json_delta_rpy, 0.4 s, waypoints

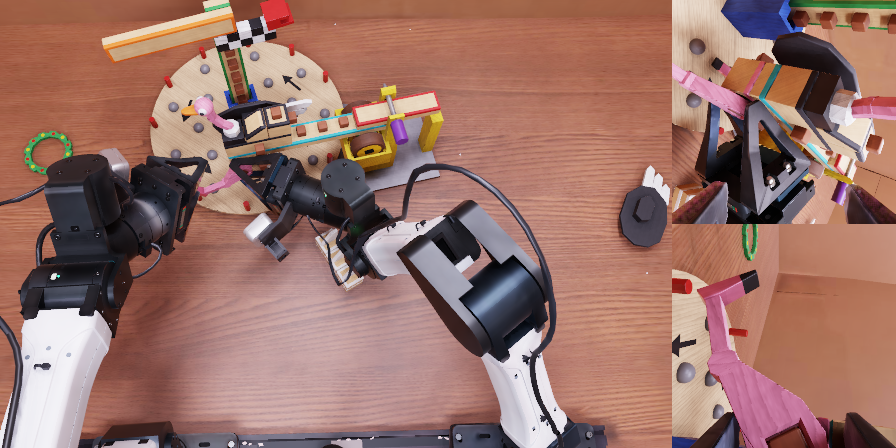R 400 140 114, 43 90 -11, -3 14 99, 43. L 343 188 214, 70 -43 -57, 49 -30 82, 49. Camera 48 24 895, 32 -2 -95, -3 -100 1

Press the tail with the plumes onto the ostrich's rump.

{"right": {"position": {"x": -55.8, "y": -47.1, "z": 40.3}, "rotation": {"roll": 0.7, "pitch": 7.1, "yaw": -1.4}, "grip": 0.49}, "left": {"position": {"x": 0.2, "y": 0.0, "z": 0.1}, "rotation": {"roll": 0.1, "pitch": 0.0, "yaw": -0.1}}}
